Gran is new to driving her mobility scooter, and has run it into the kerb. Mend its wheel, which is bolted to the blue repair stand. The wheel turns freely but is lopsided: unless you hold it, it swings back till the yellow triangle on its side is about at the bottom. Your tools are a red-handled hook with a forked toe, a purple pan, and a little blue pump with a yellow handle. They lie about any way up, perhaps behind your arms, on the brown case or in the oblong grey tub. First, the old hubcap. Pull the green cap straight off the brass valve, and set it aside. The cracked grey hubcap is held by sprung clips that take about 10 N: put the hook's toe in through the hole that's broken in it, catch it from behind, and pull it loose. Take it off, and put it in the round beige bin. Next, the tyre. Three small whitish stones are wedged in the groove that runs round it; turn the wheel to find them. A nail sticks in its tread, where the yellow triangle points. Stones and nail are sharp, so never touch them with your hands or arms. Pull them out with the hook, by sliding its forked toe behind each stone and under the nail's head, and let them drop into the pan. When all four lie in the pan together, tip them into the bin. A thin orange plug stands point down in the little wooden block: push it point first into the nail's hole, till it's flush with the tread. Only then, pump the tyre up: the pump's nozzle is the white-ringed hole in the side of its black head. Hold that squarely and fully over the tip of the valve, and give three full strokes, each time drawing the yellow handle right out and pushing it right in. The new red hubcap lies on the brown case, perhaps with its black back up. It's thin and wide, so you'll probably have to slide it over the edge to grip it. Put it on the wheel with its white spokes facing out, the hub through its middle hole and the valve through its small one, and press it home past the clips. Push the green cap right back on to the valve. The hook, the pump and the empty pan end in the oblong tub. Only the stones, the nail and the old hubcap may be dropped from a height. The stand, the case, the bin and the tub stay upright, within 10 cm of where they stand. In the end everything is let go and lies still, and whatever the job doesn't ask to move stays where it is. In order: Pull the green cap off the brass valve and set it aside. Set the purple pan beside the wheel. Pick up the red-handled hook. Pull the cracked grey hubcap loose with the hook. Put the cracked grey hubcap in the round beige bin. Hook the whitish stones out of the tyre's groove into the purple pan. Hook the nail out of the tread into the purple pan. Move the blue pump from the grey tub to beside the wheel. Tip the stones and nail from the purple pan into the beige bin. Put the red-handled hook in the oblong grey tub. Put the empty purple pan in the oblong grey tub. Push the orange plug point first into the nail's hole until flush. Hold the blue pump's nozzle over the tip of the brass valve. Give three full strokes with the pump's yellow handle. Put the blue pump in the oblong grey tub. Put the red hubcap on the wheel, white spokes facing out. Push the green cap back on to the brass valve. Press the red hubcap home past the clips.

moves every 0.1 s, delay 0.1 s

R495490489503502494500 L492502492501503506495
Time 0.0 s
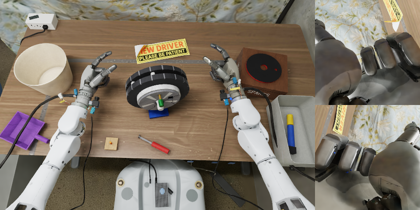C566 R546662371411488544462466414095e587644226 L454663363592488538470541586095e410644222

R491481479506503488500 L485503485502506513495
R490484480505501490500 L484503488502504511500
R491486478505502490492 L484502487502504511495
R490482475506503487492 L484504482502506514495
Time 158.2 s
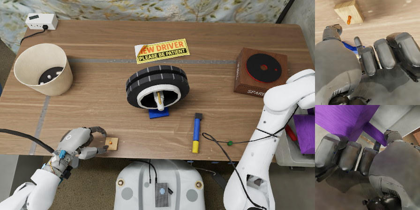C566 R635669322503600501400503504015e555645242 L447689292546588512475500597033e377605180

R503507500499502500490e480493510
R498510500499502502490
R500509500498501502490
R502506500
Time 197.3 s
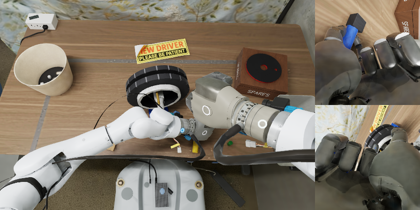C566 R531610301530561574594494466044e623598231 L539703316509570571599500488019e426631257

hold
hold
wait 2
L499486500
L499471499
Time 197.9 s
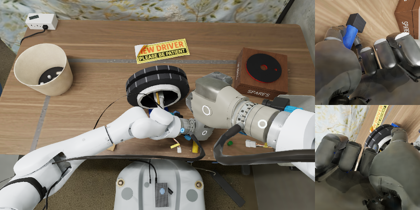C566 R531610301530561574594494466044e623598231 L539702315508571570599500488019e425631257

L501472502
L498473497497496495490
L492473488492492491490
L489477484491490489490
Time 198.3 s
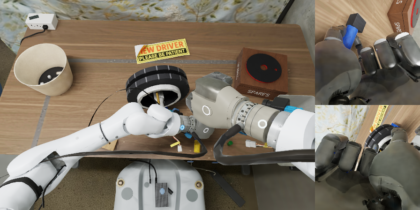C566 R531610301530561574594494466044e623598231 L538691313510574567600493493019e421631255

L488483483490489489490
R497500501495503506500 L488487481489489488490
R493500501490506512500 L488487482489489488490
R493500503489508514500 L487488484489489489490
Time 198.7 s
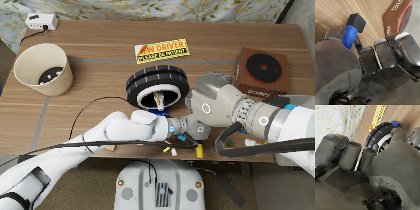C566 R530610302528568568593500463044e623599232 L533684306513582556597477511019e412634245

R493501503489507514500 L487488485489489489490
R492501502488507515500 L487487486489489488490
R492501502488508515500 L487488486489489488490
R493500503488508514500e500504495 L487488487489489489490
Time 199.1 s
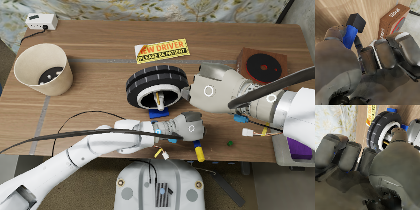C566 R526610302518583553587511452044e622602231 L529679300519587545589465530019e405637234

R493501502488507514500e501503493 L488488487489489489490
R494501503489507514500 L488488489489489489490
R494501502489508514500 L488488489489489488490
R493501502488508515500 L488488490489489488490
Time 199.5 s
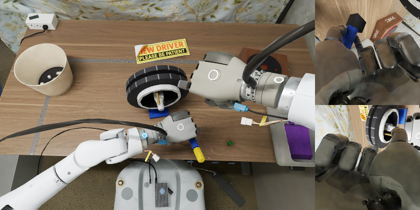C566 R523610303505593537579519441044e621606230 L524673296528589535576457549019e400637223

R493501502488507515500 L487488491489489489490
R493501503488507515500 L487488492489489489490
R492500503488508515500e497512493 L488487493489489488490
R492501502489508515500e496512492 L488488494489489489490
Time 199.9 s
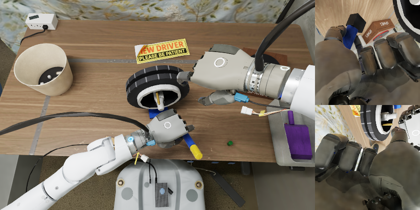C566 R520610304488597521567524430044e619612228 L520668293538589526559455567019e396637212

R493501502489507514500 L488488495489489489490e492495478
R493502501488507514500 L488487496489490488490e493495478
R493501502488508515500 L488488497489490489490
R492501502488508515500 L488488500489489489490
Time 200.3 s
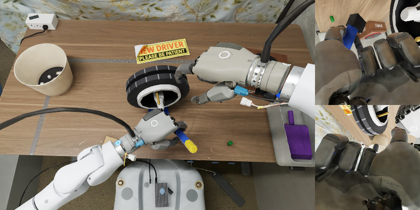C566 R517610305470595507554524420044e617617225 L515663292549585518541459581019e394635203

R492501501489507515500 L489487500489489489490
R492500501489507515500 L489486501489489489490
R492501501488507515500 L489485501490489488490
R492501501488507514500 L489485503490489488490
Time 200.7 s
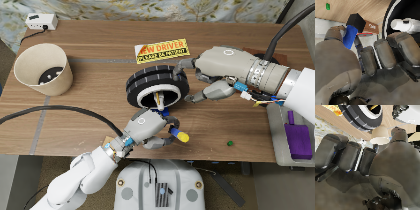C566 R514610306450587496541520411044e613625222 L511657293561578514521467592019e394635194

R492501501488507514500 L488487504489489488490
R492501500489507515500 L488486506489489488490
R491501500489507515500 L489485506489489489490
R492501500488507515500 L489485508489489489490
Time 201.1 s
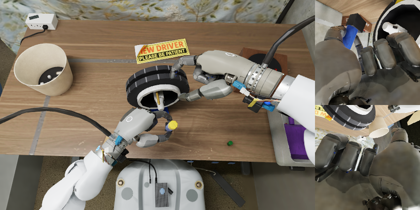C566 R511610306433574489528512405044e608632218 L506653295571570512502481598019e398636186

R492501501488507514500 L489484508489489488490
R487505499490506512500 L489485511490489488490
R484508497493504509500 L490485511491490490490
R486508496495502505500 L493489508494493493490
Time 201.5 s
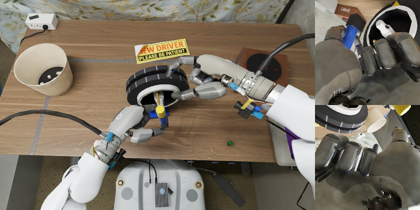C566 R506611307421559486519502402044e603637215 L502648299579560513486498599019e403639181

R494505498498501502500 L496492509498497496490
R498501499 L497496510
L496497511500498499490
L497497510
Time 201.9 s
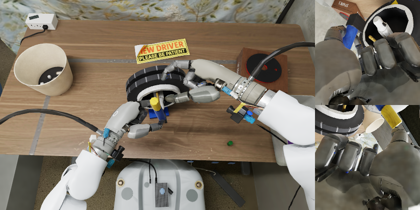C566 R505612306420558486518501402044e601639214 L500646302581557514483501598019e405640181

L498497509
L498497509499500499490
L498497509
L498497508
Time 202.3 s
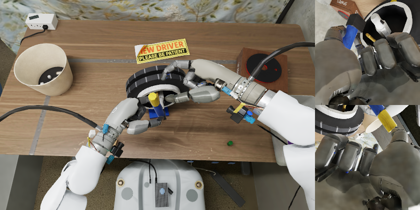C566 R505612306420558486518501402044e601639214 L500646304581557513482502598019e406641183

L499497504
L500498502
L500498501
L500498501
L500498501
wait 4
R493506498
R487511497500501499500
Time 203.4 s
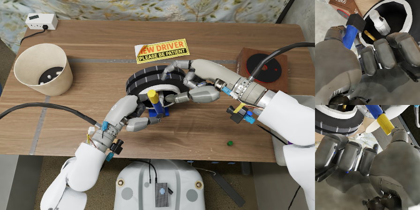C566 R504613306420558487517502402044e601639213 L499645305581556514482502598019e406642184

R488510495
R490508495500500500500
R491508497
R491508496500501500500
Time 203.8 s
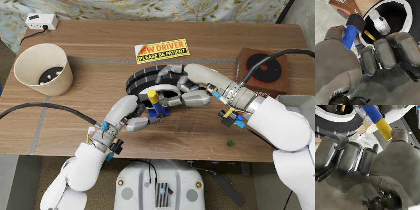C566 R500616305420558488516502401044e600640212 L499645305581556514482502598019e406642184

R492506496
R495504497
R495503498500499499495
R495504499500500499495
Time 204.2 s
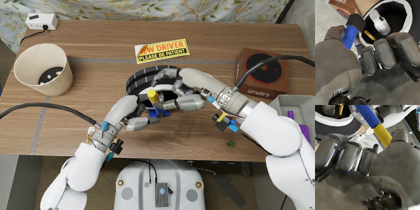C566 R498618304420558488515502401041e599640211 L499645305581556514482502598019e406642184

R494504499
R494504498
R497502499
hold
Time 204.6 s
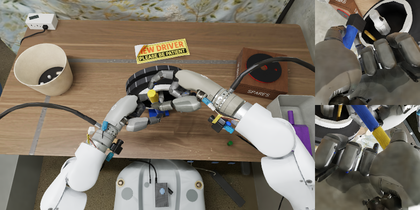C566 R496619304420559488515501401039e599640211 L499645305581556514482502598019e406642184

R500500500500500500462
R500500500500500500462
R500501500500500500484
R500501500500500500484
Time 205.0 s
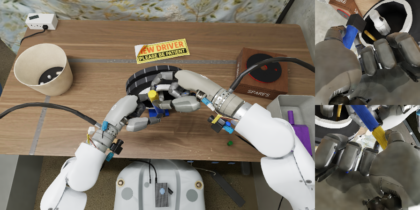C566 R496619304420559489515502401019e599640212 L499645305581557514482502598019e406642185

R500500500500500500484
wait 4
R498500505499501500490 L498500504
R497499509 L497499508499501500490
R497499509499501500490 L498499508
R498499508 L498498508
R499499508 L498499508
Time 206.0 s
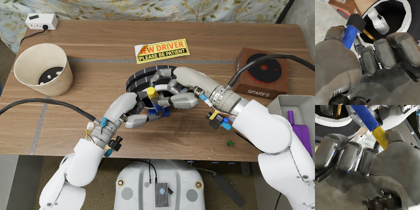C566 R495619307420559489514500401019e598640215 L499645308581557512483503598019e406642187

R499499507 L499499507
R499500507 L499500507
R499500508 L499500507
R499500507 L499500507
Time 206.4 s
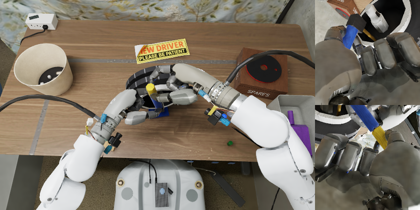C566 R494619309420559489514500401019e598640217 L498645310582557512483503598019e406643189

R500499504 L499499504
R500499503 L498500503
R501500502 L498500503
R501499502 L498500503
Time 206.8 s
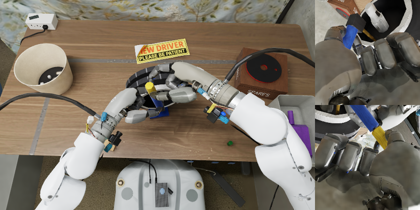C566 R494619310420559488514500401019e598640219 L499645311582556512484503599019e407643190

R501499502 L498500503
R501500502 L498500503
R501500502 L498500503
R501499502 L497500503
L497500503
L497500503
L497500502
L497500502
L497500502
R498489500 L498500502
R496478500 L498500502
R493470498 L498500502
R492469497 L498500502
R493475497 L498500502
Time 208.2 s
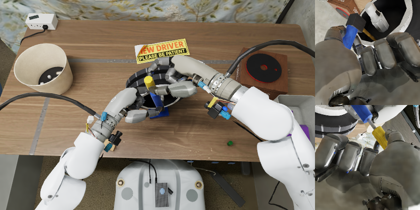C566 R493612311420559489513499401019e597639225 L499645311582556512484503599019e407643190

R494480496 L498500502
R496489496 L499500501
R497495496
R497498496 L498500501
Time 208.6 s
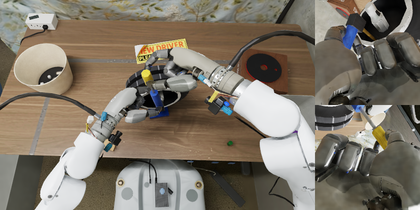C566 R492607311420559489513499401019e596638231 L499645311582556512484503599019e407643190

R497498496 L498500501
R497498496 L499500501
R497498496 L499500501
R497498496 L499500501
R497498497 L499501501
R498499497 L499501502
R498499497 L499501502
R498499498 L499501501
R498499498 L499501501
R499499498 L499501501
R499499498 L499501502
R499499498 L499501502
R499499499 L499501501
L499501501
L499501501
L499501501
L499501501
R502511500 L499501501
R504523500 L499501501
R508534503 L499501501
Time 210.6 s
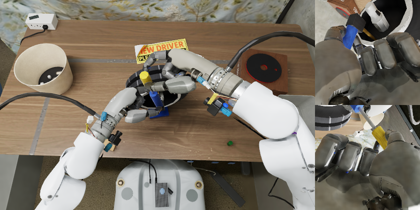C566 R491607309419558489516503401019e596639227 L499645311582556512484503599019e407643190

R512542506496503498490 L498501502
R511536506496503498490 L498501502
R509530505496502499490 L498501502
R508521505497502499490 L498501502
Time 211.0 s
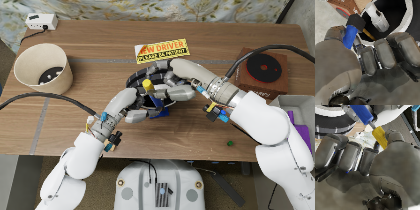C566 R493616309419558489516503401018e597640220 L499645311582556512484503599019e407643190

R507516505497502498490 L498501502
R506513505497502498490 L498501502
R505512505497502498490 L498501502
R503500504497502498490 L498501502
R501488503497502499490 L498501502
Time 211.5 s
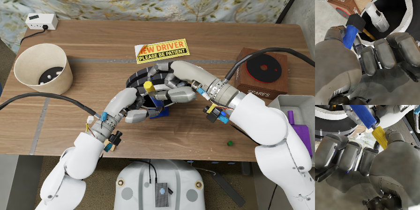C566 R493618310420559488515501401018e597640220 L499645311582556512484503599019e407643190

R497474502 L499501502
R495470501 L499501502
R496477501 L498501502
R497484501 L498501502
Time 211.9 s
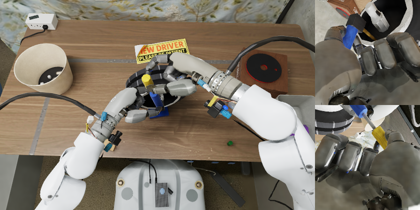C566 R492608309420558489514500401018e596639228 L499645311582556512484503599019e407643190

R499493502 L498501501
R500498502 L498501501
R500498502 L499501502
R500498502 L499501502
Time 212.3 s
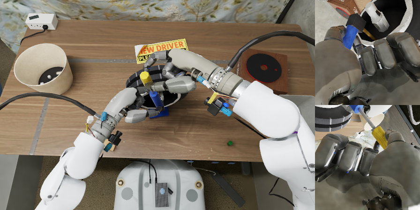C566 R491607309420559488514499401018e596638230 L499645311582556512484503599019e407643190

R503510502 L499501501
R506522503 L499501501
R509533504 L499501501
R510539504497502499490 L499501502
R509533504497502499490e508500479 L499501502
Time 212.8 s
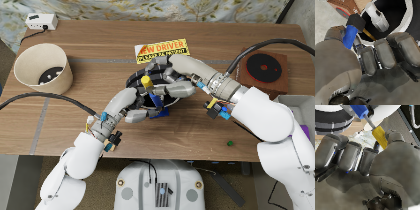C566 R492614309419558489515502401018e597640223 L499645311582556512484503599019e407643190

R508526504498502499490e507498485 L499501501
R506517503498502498490 L499501501
R505511503498502498490 L499501501
R504508503 L499501501
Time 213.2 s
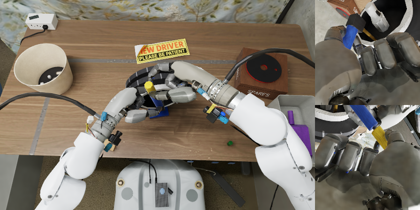C566 R494618310419558489514502401018e599640219 L499645311582556512484503599019e407643190

R503508503 L499501501
R501495502 L499501501
R499483502 L499501501
R495472501 L499501501
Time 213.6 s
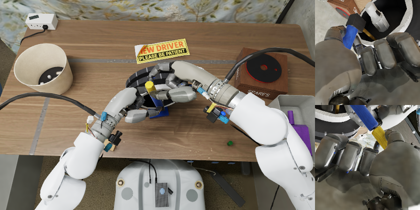C566 R494617310420559489513500401018e598639221 L499645311582556512484503599019e407643190

R494468500 L499501501
R495475500 L499501501
R496482500
R498491500
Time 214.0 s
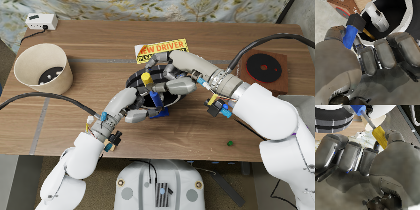C566 R492607310420559489513500401018e597637230 L498645311582556512484503599019e407643190

R499496501
R500498501 L499501501
R500498500 L499501501
R502510501
R504519501 L499501501
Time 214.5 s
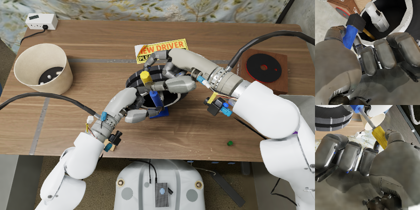C566 R491607310420559489514501401018e597637230 L498645311582556512484503599019e407643190

R505521502
R506521502 L499501501
R506520502 L499501501
R505520502 L499501501
